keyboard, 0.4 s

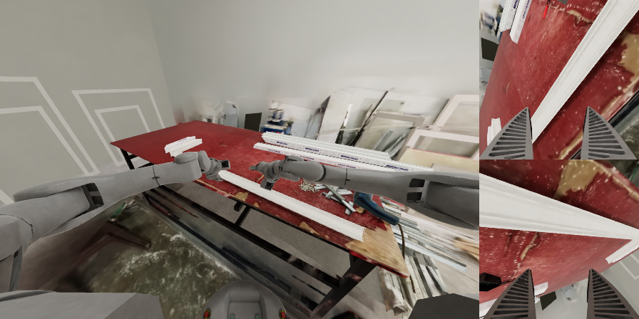R 105 461 670, -25 56 79, -92 -40 0, 89. L -122 464 666, 10 66 75, 16 73 -67, 90. Base. Camera 595, 0 49 87, 100 0 0

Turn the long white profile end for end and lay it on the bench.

R> d4 f1 w2 i12 q26 l37 L> d21 f2 w9 k2 e6 j10
